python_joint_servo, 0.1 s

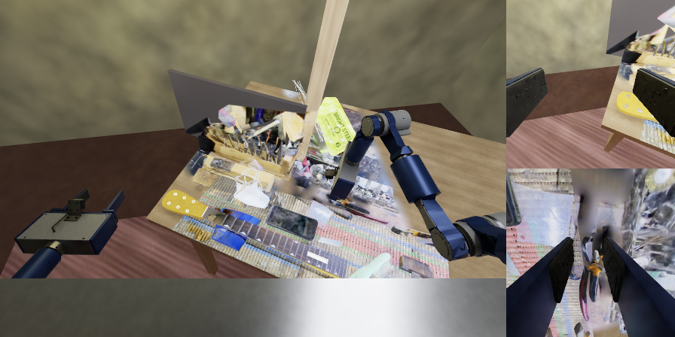R joints -56 80 73 -70 18 101 -54, 544 -280 67, 1 0 -100, 91 -41 1, 29. L joints -43 -88 109 -145 33 34 -20, 444 392 210, 92 -1 -38, -1 -100 -2, 86. Torso joints 692. Base. Camera 116 -1 761, 61 0 -79, 0 -100 0
right.servo_j([-0.970, 1.402, 1.277, -1.227, 0.308, 1.761, -0.935])
right.gripper.move(0.029)
left.servo_j([-0.759, -1.543, 1.902, -2.522, 0.576, 0.587, -0.356])
left.gripper.move(0.086)
torso.move(0.692)
base.move(0.000, 0.000, 0.000)

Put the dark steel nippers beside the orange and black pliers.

right.servo_j([-0.973, 1.402, 1.280, -1.215, 0.303, 1.741, -0.934])
right.gripper.move(0.028)
